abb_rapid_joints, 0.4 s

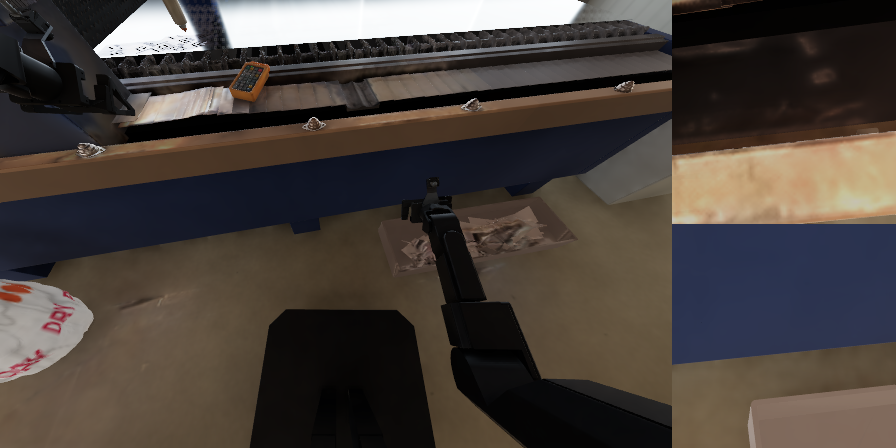R joints -5 8 1 -86 -1 1 34, 604 -258 -220, 84 -6 -53, 2 -99 14, 99. L joints 54 -68 -43 84 68 13 -67, 627 523 69, 58 12 -80, 10 -99 -8, 99. Torso joints 140. Base. Camera 218 24 295, 50 0 -87, 0 -100 0
T_ROB_R: MoveAbsJ [-5.0,8.3,1.0,-86.5,-0.5,1.0,33.8], vmax, fine, tool0;
T_ROB_R: g_MoveTo 99.0;
T_ROB_L: MoveAbsJ [53.8,-68.3,-42.5,84.0,68.3,13.1,-66.6], vmax, fine, tool0;
T_ROB_L: g_MoveTo 99.1;
Set_torso [140.0];
Set_base [0.0,0.0,0.0];

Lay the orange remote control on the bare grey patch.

T_ROB_L: g_MoveTo 99.7;
Set_base [20.0,5.1,-1.9];
